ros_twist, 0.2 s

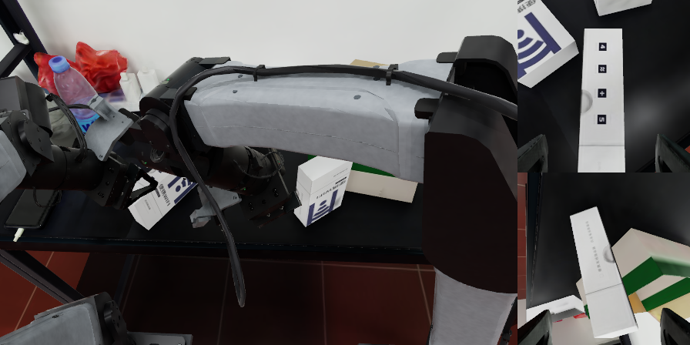R 221 -8 144, 41 -45 -80, 89 39 24, 70. L 252 235 120, 53 -36 -77, -54 -84 2, 70. Camera -83 -2 555, 62 6 -78, 5 -100 -3

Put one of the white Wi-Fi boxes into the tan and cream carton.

right_twist: {linear: {x: 0.023, y: -0.028, z: -0.102}, angular: {x: -0.63, y: 0.19, z: 0.36}}
right_gripper: {position: 0.070}
left_twist: {linear: {x: -0.001, y: -0.002, z: -0.002}, angular: {x: 0.01, y: 0.00, z: 0.01}}
left_gripper: {position: 0.070}
